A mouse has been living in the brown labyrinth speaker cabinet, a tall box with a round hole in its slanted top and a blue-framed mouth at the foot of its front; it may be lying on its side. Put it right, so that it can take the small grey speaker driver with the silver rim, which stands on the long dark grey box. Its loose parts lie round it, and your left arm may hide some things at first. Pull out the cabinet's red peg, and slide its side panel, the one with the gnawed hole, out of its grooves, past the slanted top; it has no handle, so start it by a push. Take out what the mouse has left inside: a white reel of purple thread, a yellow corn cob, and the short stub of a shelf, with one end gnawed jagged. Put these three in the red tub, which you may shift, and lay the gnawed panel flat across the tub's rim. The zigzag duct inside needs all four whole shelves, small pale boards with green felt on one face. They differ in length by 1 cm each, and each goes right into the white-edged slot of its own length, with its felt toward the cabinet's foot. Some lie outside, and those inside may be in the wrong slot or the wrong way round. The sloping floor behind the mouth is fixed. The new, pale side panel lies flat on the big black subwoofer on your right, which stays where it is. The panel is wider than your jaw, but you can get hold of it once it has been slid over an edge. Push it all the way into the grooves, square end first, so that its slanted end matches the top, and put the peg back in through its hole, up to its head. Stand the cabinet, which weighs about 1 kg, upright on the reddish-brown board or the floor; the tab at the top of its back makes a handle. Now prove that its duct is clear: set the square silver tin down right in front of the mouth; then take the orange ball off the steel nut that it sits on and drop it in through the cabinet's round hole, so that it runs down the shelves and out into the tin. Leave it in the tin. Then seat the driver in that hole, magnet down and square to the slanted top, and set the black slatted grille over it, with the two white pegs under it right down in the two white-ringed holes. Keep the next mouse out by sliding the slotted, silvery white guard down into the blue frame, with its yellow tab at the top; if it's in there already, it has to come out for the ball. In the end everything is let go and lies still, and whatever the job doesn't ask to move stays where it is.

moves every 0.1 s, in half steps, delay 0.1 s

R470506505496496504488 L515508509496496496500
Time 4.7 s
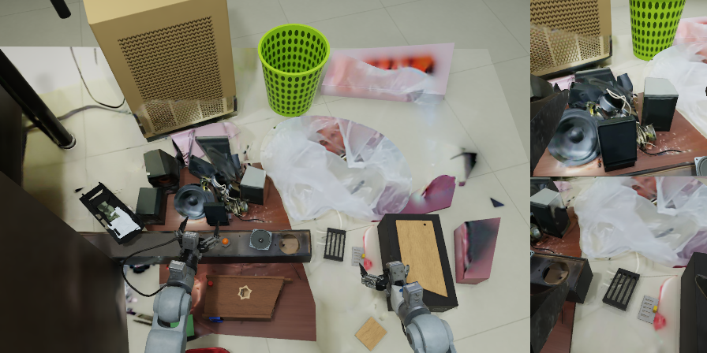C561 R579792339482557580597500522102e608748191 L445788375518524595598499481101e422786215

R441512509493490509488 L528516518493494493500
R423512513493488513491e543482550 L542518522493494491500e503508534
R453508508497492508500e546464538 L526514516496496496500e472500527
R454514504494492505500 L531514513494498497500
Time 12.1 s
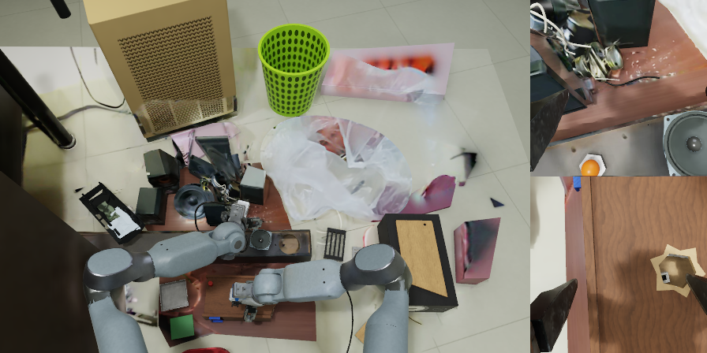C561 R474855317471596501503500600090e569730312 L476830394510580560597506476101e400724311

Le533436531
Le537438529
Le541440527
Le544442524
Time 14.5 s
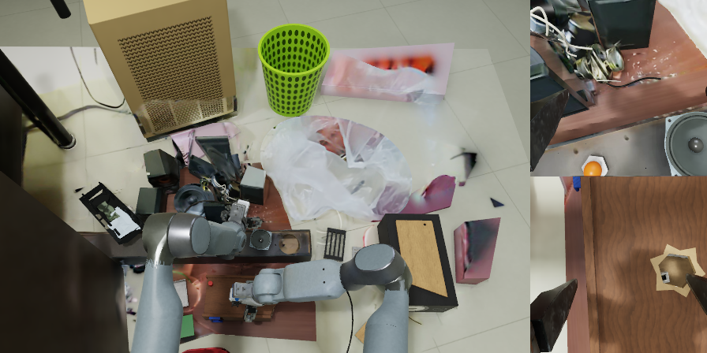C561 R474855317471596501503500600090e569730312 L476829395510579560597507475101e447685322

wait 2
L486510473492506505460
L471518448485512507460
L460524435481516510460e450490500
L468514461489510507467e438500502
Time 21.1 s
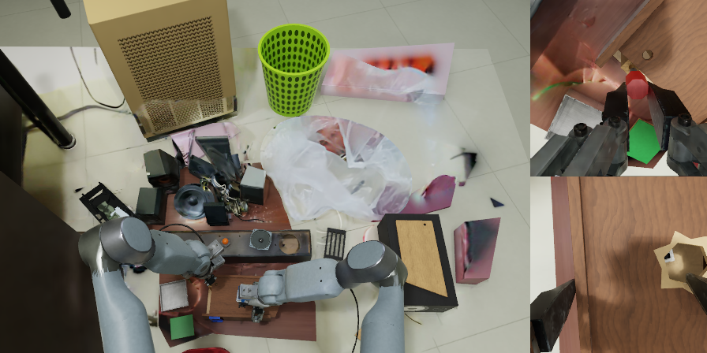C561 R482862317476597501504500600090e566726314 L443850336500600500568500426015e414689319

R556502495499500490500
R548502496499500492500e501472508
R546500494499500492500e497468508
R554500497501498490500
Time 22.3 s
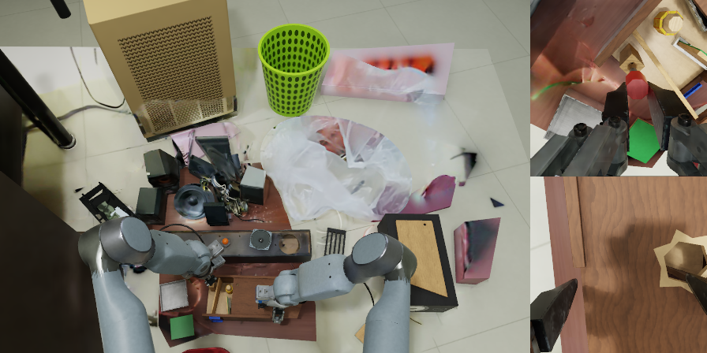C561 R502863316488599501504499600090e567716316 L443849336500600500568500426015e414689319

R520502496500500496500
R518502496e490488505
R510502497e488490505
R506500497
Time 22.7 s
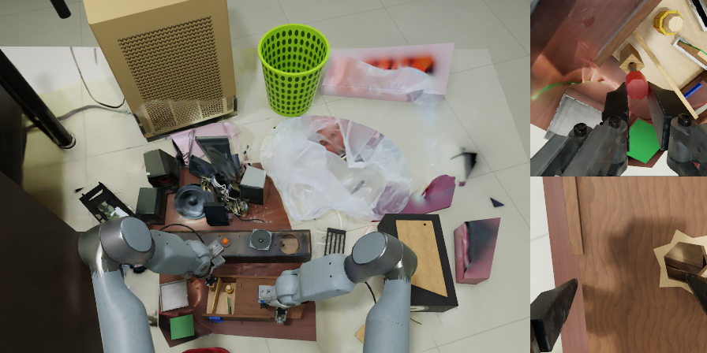C561 R504863316489599501504499600090e567715316 L443849336500600500568500426015e414689319

R504500498
R504500496
R502500496
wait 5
L500506500
L500510500
L498512500
L500512502
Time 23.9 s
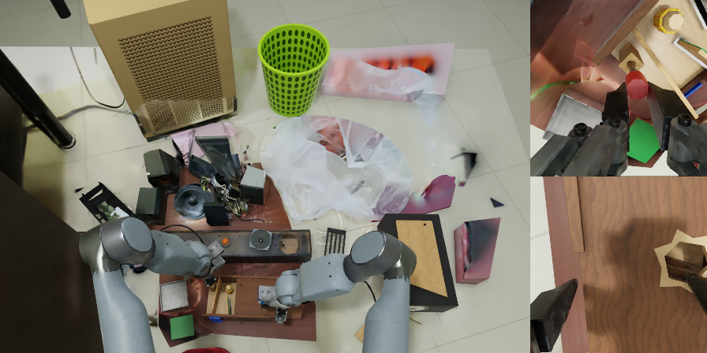C561 R504863316489599501504499600090e566715316 L443851335500600500568500427015e415690319

L500512502
L500512502
L500512504
L501512506
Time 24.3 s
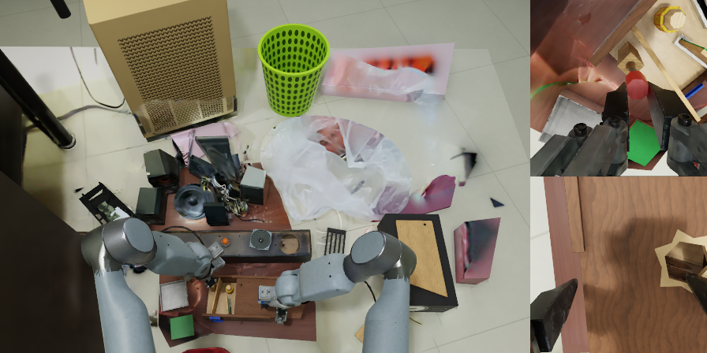C561 R504863316489599501504499600090e566715316 L442853335500600499568499427015e415692319

L501512506
L503512506
L502512504
L502512502
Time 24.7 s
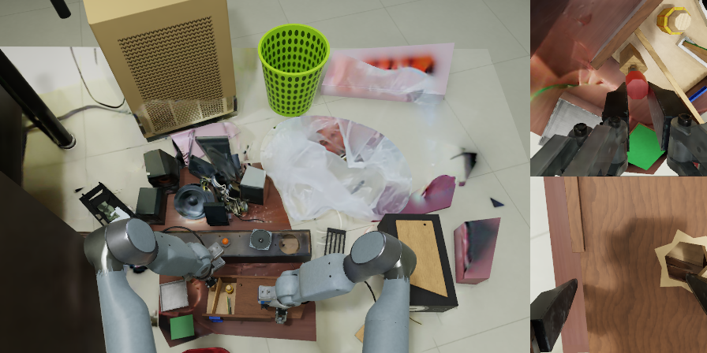C561 R504863316489599501504499600090e566715316 L442855336500600500568500427015e415694320

L500514500
L500516500
L500512500
L500512500e490516499
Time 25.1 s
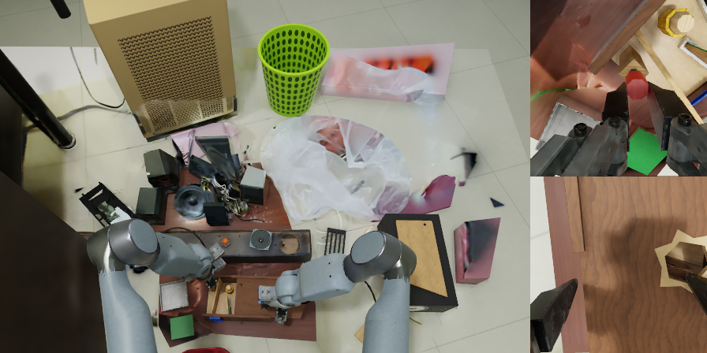C561 R504863316489599501504499600090e567715316 L443857336500600500568500427015e416696320

L500516500e490518499
L500512500
L498506502
hold
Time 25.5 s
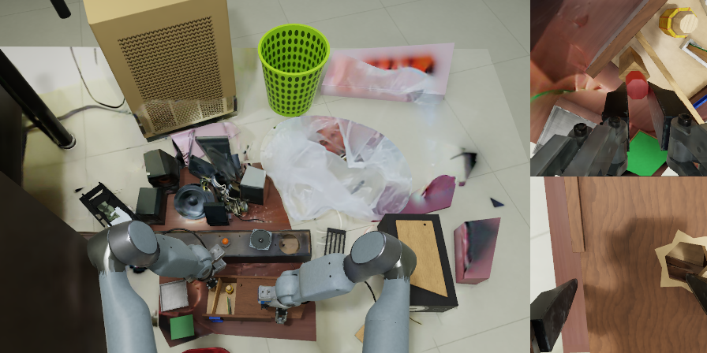C561 R504863316489599501504499600090e568715316 L443859336500600500568500426015e415698320

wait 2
R496500500501500514490
R494498499500500528490
R498498496501502534492
R493498495501502534500
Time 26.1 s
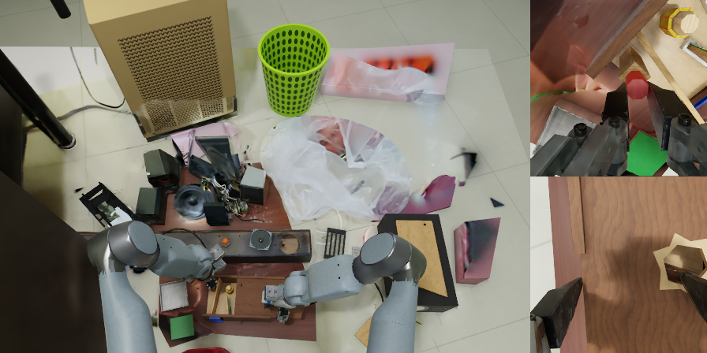C561 R503862316473596502504500600081e575715314 L443859336500600500568500426015e415698320

R491500493501502534500
R492498497503502534500e567530464
R496500500503502534500e565536460 L500500500500500500515
R492498501503502536500 L500500500500500500515
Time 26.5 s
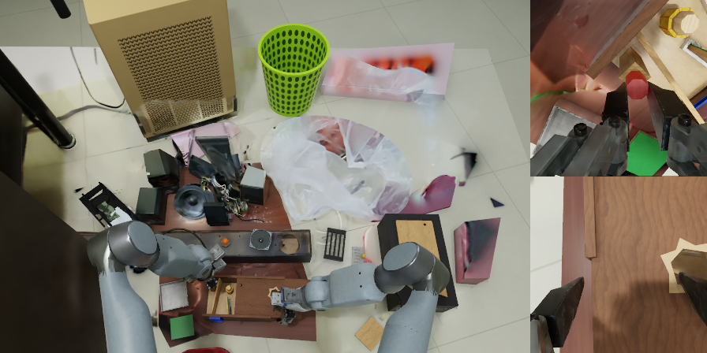C561 R502862314451587502505500600080e586719308 L443859336500600500568500426017e415698320

R494500505502502522470 L500500500500500500513
R501504506501502506470
R496502504500500500477
R496502500500498500482
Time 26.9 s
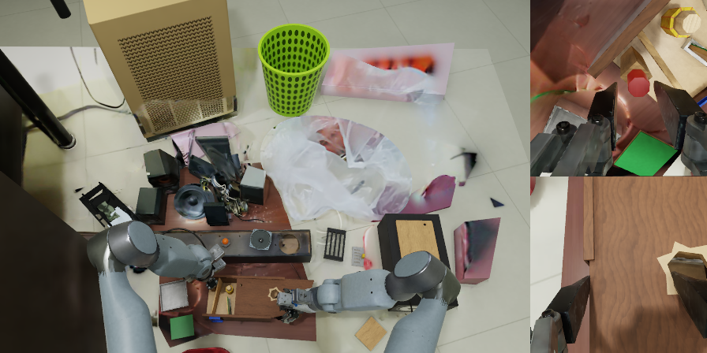C561 R501861315443582504506500600069e591722304 L442859336500600500568500426029e414698320

R496502500500498500482 L508478499500492500513
R496502500500500500482 L516456499500484500513
R526502498 L526464500502478498510
R556502497 L528484498502476498500
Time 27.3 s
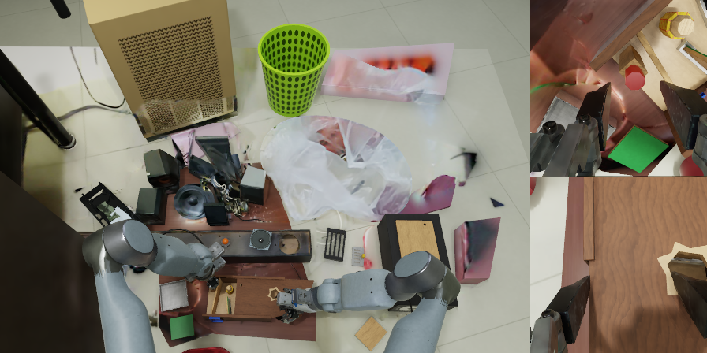C561 R502861315443582503506500600069e593722303 L444854336500600501575501434042e413695319

R578502497 L525496492500476498500
R580502499e549490466 L526498496500476498500
R580502501e549492464 L526500496500476498500
R577502503 L526500496500476498500
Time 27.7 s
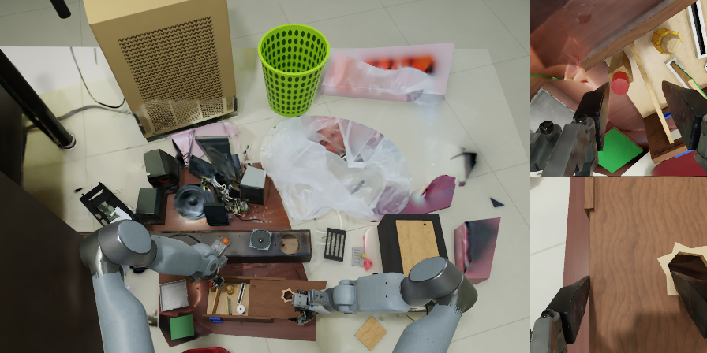C561 R518861313443582503506501600069e600719298 L448853335500600501585500448042e413696319

R575502503 L530502495500476500500e510508505
R581502505 L532504497500476500500e512510505
R581502507 L536504497500478498500
R581500507e539494460 L532506499500476498500
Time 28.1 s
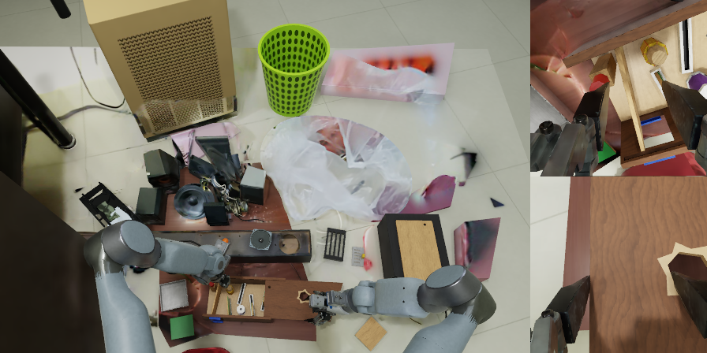C561 R532862312443582503506501600069e608718292 L453854334500600500593500464042e414698320

R577500507e538496458 L532506499500476500500
R567500510 L530506499500480500500
R541498510 L524504500500486498500e482526496
R531486509 L512502501500494498500e473524490
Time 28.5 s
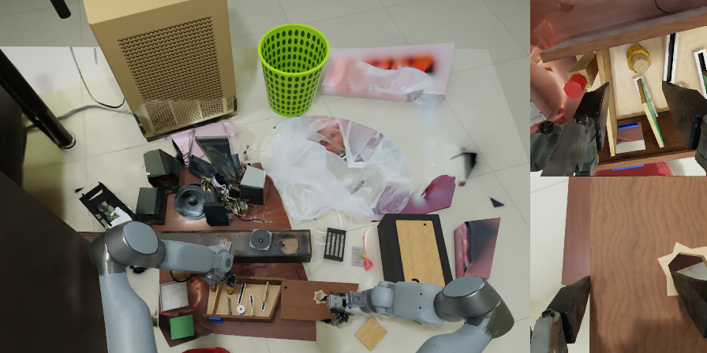C561 R545862311443582503506501600069e613716286 L458855334499600500597501477042e414701320

R523476510 L506500499
R517472511 L506498501
R511474509
R509480507 Le479516492
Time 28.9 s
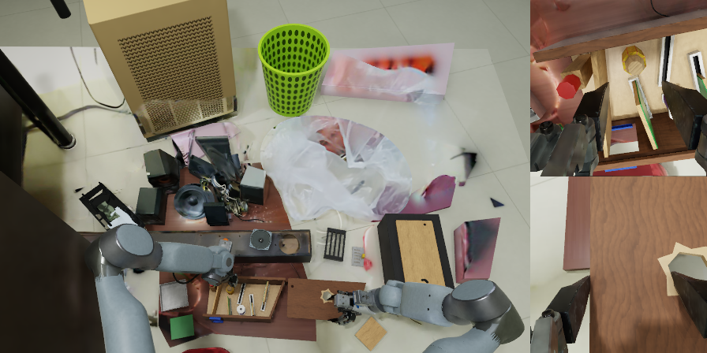C561 R550858312444583503507501600069e616713283 L459855334500600500598500478042e411704319

R507482507 Le475520490
R507482507 L504500500
R507484509 L504500500
R507484509
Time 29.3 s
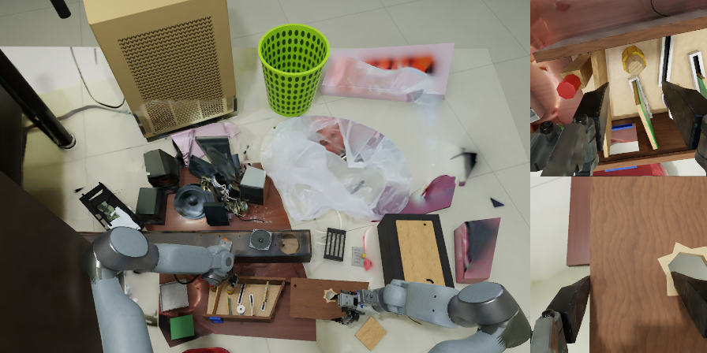C561 R552856312444583503507501600069e618711281 L459855334500600500598500478042e408706318

R503486508e511496485
R499490508e507500487 Le487512493
R495494509 Le487512493
R495496507
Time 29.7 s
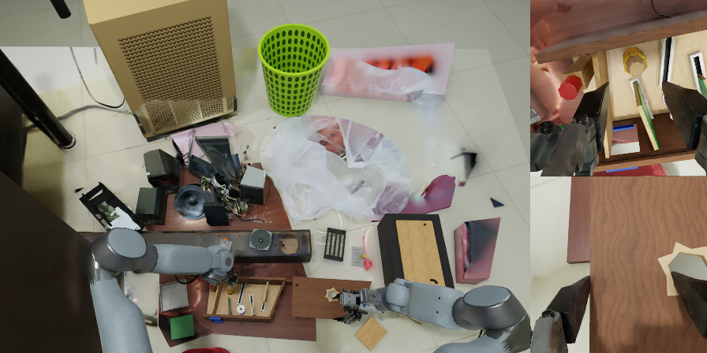C561 R553855312444582503507501600069e619710280 L458855334500600500598500478042e407706317

R496498504
R495498507
R495496507
R497496506
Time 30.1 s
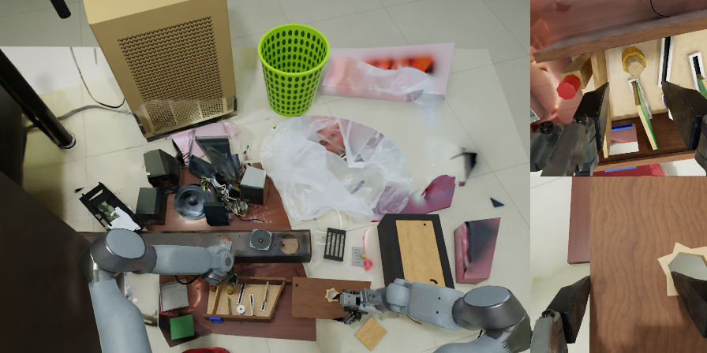C561 R553855312443582503507501600069e619711280 L459855334500600500598500478042e406707317

R497496506
R497496508
R495496509
R495496509
R495496509
R495496509
R495496509
R497496506
R498498504
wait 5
L502524500
L504546500
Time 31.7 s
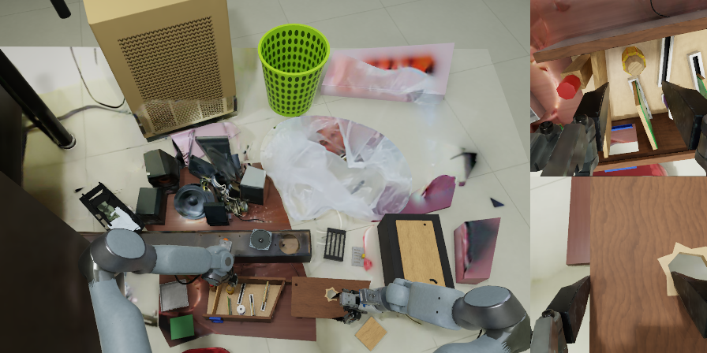C561 R552854312443582503506500600069e619711280 L459856334500600500598500478042e407709317

L504560498
L500562500502502502500
L498562500
L500562498
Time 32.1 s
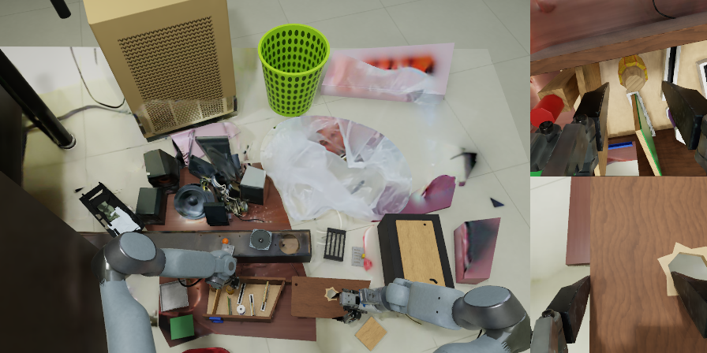C561 R552854312443582503506500600069e619711280 L460868334500600500597500477042e411716318

L496538500500500500476
L496514502500500500476
L496502504500500500482
L496502502500500500492
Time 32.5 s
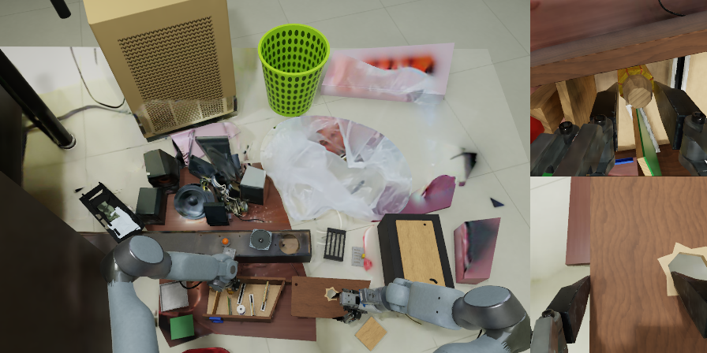C561 R552854312443582503506500600069e619710280 L460872333500600500597500476027e413720318

L498502502500500500492
L498500502500500500492
L498454502
L498410502
L500382504
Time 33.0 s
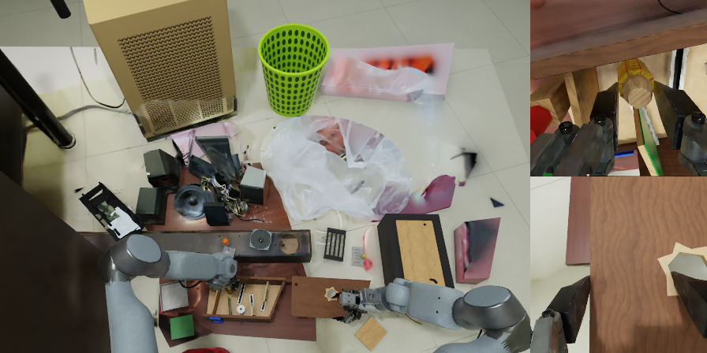C561 R552854312443582503506500600069e619710280 L459864334500600500597500477027e410715317

L506382497
L498414472500500500490e454446482
L489446447500500502490e456470480
L486470435498500504490
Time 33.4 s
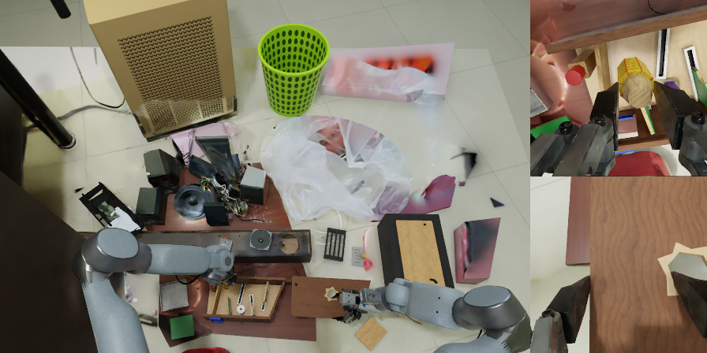C561 R552854312443582503506500600069e619710280 L457847330498600500597502477027e403702315

L486480433
L478492430500502504490
L471498420499502506490
L483498447
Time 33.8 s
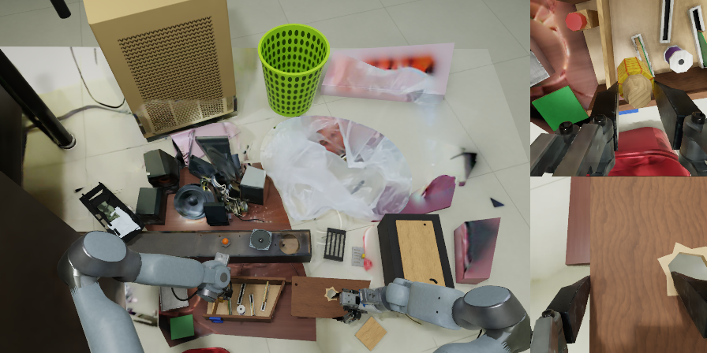C561 R552854312443582503506500600069e619710280 L454845317495600501597505476027e398701313

L482498451498500504490e481508490
L473498446501498508490e481510490
L471500422499498508490
L483500447
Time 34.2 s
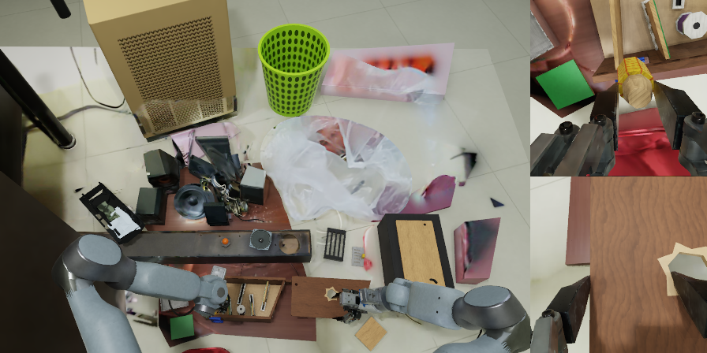C561 R552854312443582503506500600069e619710280 L449844307491600501597509477027e395702311

L477502448499500506490
L469502445501500510490
L461504423499500514490
L475504448499500508490
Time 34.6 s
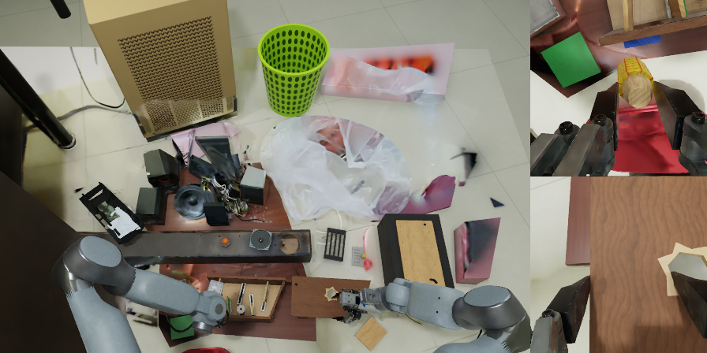C561 R552854312443582503506500600069e619710280 L444844297484599502596516477027e395704311

L481506447498500504490
L477506442500498504490
L469508418499500506490
L479506444
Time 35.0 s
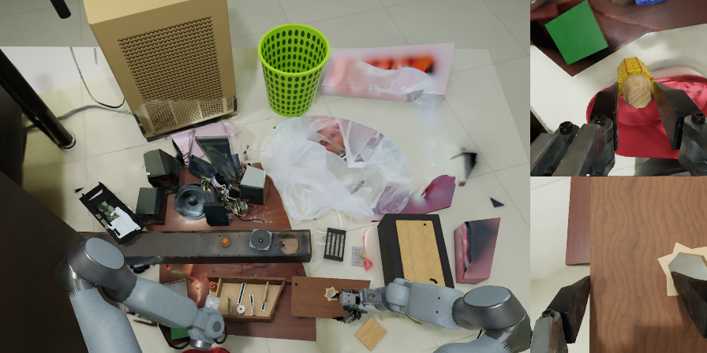C561 R552854312443582503506500600069e619710280 L440846287481598503596519478027e395708311

L483510443
L485514441498500502490
L477518418e514534505
L487510447
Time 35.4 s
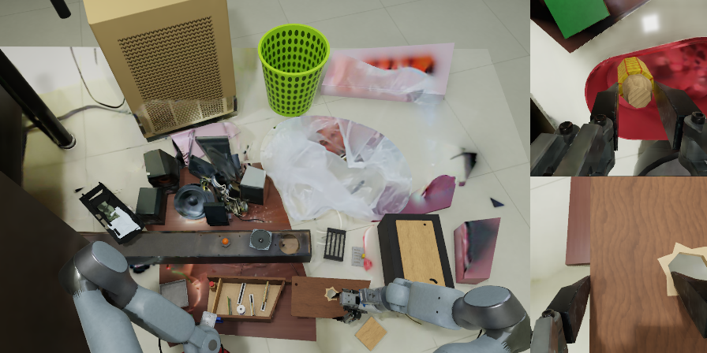C561 R552854312443582503506500600069e619710280 L437848275480598502595520478027e396713311

L486524453
L488544457
L481548447
L484556461
